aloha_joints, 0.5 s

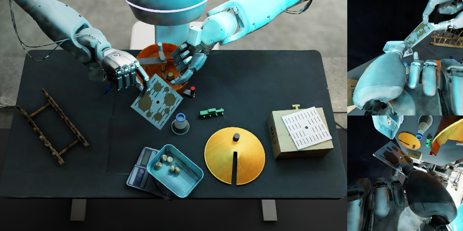R joints 100 -62 -30 115 -130 -35 -23, 454 -68 261, 61 50 -61, -51 -35 -79, 1, tips -39 -91 193, -39 -99 193, -24 -78 97, -3 -79 92, 16 -86 82. L joints 84 -57 -5 123 106 -37 20, 410 22 237, 75 -65 -8, -45 -43 -78, 25, tips -45 81 194, -43 114 193, -24 80 99, -4 81 93, 15 86 83. Camera 988 7 1223, -43 1 -91, 2 100 0
[1.474, -0.986, -0.082, 2.154, 1.845, -0.639, 0.356, 0.26, -0.045, 0.081, 0.194, -0.043, 0.114, 0.193, -0.024, 0.080, 0.099, -0.004, 0.081, 0.093, 0.015, 0.086, 0.083, 1.749, -1.078, -0.520, 2.008, -2.263, -0.605, -0.401, 0.01, -0.039, -0.091, 0.193, -0.039, -0.099, 0.193, -0.024, -0.078, 0.097, -0.003, -0.079, 0.092, 0.016, -0.086, 0.082]

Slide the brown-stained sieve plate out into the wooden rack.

[1.462, -1.098, -0.239, 2.233, 1.166, -0.566, 0.152, 0.29, -0.044, 0.081, 0.194, -0.043, 0.114, 0.193, -0.024, 0.080, 0.099, -0.004, 0.081, 0.093, 0.015, 0.086, 0.083, 1.916, -1.311, -0.545, 1.958, -2.135, -0.365, -0.061, 0.00, -0.039, -0.091, 0.193, -0.039, -0.099, 0.193, -0.024, -0.078, 0.097, -0.003, -0.079, 0.092, 0.016, -0.086, 0.082]
